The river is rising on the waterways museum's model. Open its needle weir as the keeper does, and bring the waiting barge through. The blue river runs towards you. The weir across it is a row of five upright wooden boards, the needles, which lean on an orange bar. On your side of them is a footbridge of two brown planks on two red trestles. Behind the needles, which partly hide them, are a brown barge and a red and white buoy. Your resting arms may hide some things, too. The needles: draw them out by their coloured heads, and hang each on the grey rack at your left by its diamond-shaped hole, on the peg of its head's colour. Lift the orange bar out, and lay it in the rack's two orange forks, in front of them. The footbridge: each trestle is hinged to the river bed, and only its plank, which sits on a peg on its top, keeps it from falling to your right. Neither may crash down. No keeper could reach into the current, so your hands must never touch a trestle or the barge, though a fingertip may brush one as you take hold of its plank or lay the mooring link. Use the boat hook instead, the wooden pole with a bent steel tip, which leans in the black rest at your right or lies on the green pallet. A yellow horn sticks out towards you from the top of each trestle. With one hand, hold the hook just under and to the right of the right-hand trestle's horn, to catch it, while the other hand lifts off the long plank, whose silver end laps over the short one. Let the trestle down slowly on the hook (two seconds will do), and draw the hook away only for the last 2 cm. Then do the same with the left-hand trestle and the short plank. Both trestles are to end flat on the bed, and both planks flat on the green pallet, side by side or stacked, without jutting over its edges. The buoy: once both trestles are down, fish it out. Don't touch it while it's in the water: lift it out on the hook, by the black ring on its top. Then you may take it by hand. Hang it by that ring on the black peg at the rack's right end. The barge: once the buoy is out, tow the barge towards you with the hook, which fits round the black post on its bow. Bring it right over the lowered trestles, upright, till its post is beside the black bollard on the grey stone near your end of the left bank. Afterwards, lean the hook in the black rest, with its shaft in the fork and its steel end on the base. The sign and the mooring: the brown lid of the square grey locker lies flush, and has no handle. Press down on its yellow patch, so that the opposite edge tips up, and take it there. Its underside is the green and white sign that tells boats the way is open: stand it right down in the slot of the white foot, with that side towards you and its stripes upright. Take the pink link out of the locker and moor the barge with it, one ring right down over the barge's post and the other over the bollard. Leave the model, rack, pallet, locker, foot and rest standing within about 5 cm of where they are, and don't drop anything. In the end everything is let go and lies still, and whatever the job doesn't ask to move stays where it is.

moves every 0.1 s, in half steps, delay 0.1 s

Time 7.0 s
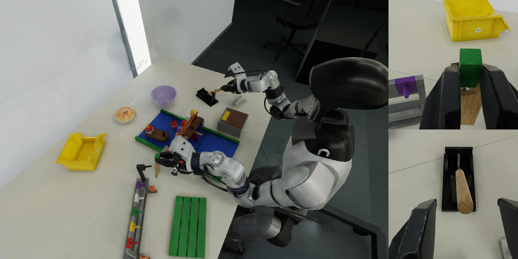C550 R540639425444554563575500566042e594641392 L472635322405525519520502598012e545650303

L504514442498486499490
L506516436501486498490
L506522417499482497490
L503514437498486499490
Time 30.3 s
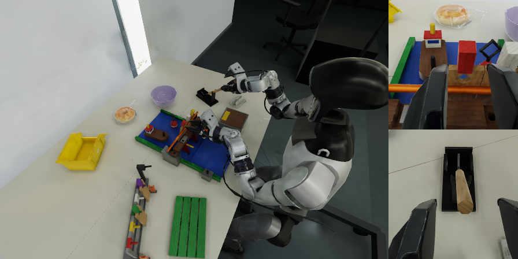C550 R540639425444554563575500566042e594641392 L493649376414518547549503587026e551651310

L473508511
L478504509
L487502506
L493500502
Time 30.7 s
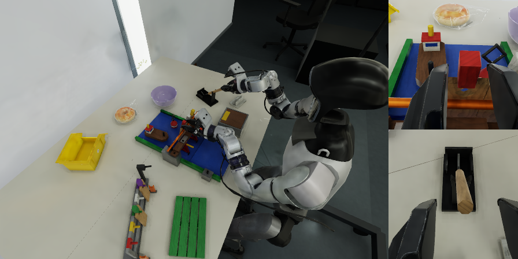C550 R540639425444554563575500566042e594641392 L489651378414519547548503587026e549650312

L497498501499500502474
L497496501499500502474
L497496501499500502486
L497496501499500502488
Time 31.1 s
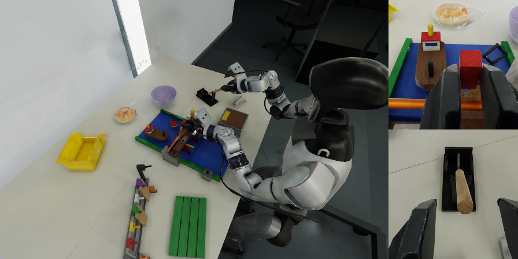C550 R540639425444554563575500566042e594641392 L489651378414519547548503587012e549649313

L498496499499500502488
L498496499499500502488
L498474499
L498448499
L499408497
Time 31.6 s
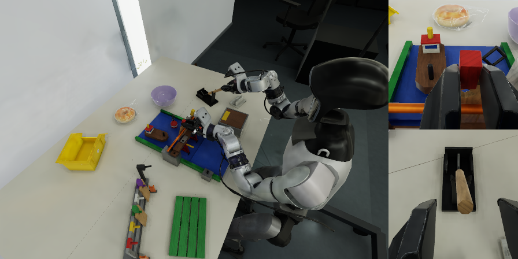C550 R540639425444554563575500566042e594641392 L488647379414518547549504587012e548648314

L499388496
L485400465499496496490
L468424434498492493490
L457464417498490493490
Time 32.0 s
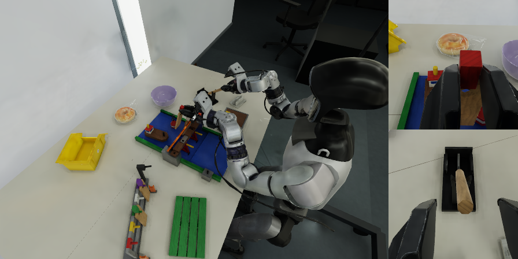C550 R540639425444554563575500566042e594641392 L486628374413518545547503588012e543643317

L457486419498492493490
L460502422498492493490
L474506448500496494490
L476506449499496496490
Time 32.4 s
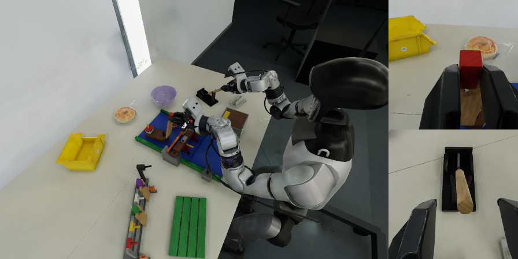C550 R540639425444554563575500566042e594641392 L479626361410520540541503591012e539642313

L474508442499496496490
L465508424498492495490
L476506447499496496490
L483508445500494494490
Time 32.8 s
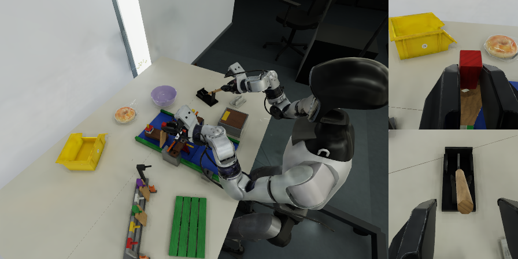C550 R540639425444554563575500566042e594641392 L474626351409521536538503593012e537643308

L487514436500492494490
L485516418498490493490
L489510441498492495490
L495510443499494496490
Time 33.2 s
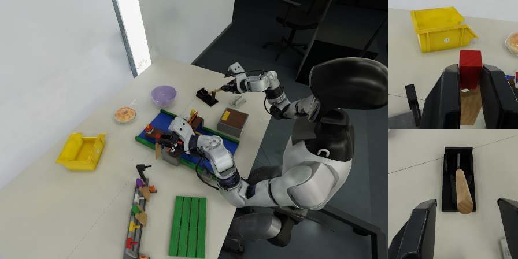C550 R540639425444554563575500566042e594641392 L471628339408524531533502595012e537644303

L498518434498492493490
L500520417498488493490
L501514443499492496490
L502514441499492496490e505504451
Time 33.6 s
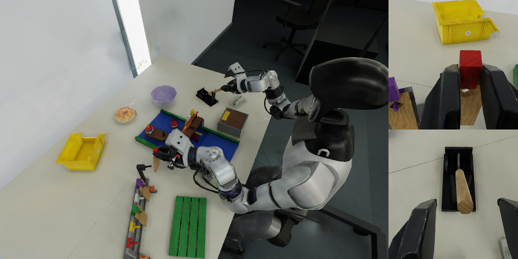C550 R540639425444554563575500566042e594641392 L471630327407527525526501596012e538645297

L501516432498492495490e505502438
L501518420498490493490
L504514446502494494490
L504512442499492496490
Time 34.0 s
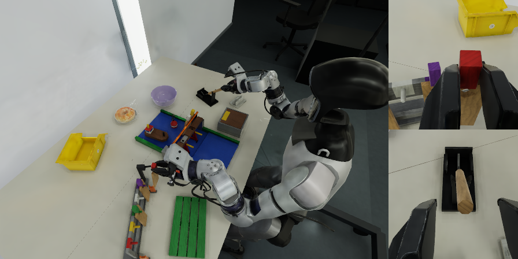C550 R540639425444554563575500566042e594641392 L471633316407529520521502598012e539646289

L501516430499490496490e518496436
L500518415498488493490e524494421
L502512441501492496490
L501512443504492495490
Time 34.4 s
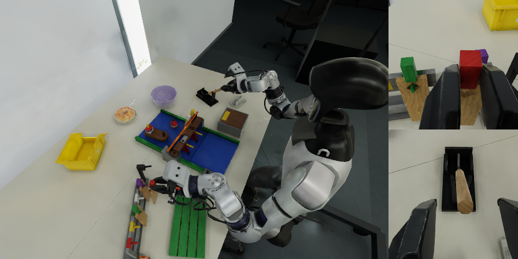C550 R540639425444554563575500566042e594641392 L471635304406532513515503599012e542646280

L501514430500490494490
L499514413498486493490
L499512436499490496490e524488451
L500514434499490496490e528486451
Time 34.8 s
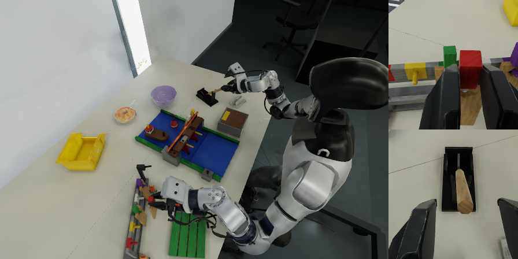C550 R540639425444554563575500566042e594641392 L472638292406535508509503600012e545645274

L500512428501488496490
L500514423502488494490
L499508432501488496490
L490510444499490497490
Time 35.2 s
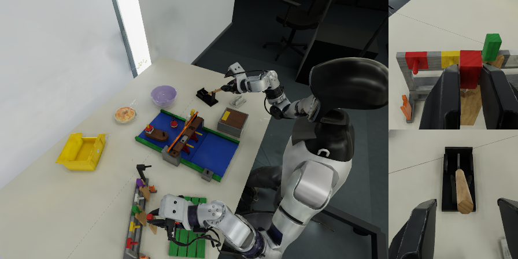C550 R540639425444554563575500566042e594641392 L472641282407537504505502600012e550644267

L482514455499492497490
L477514462498492499490
L481514470496494499490
L486514474496494499490
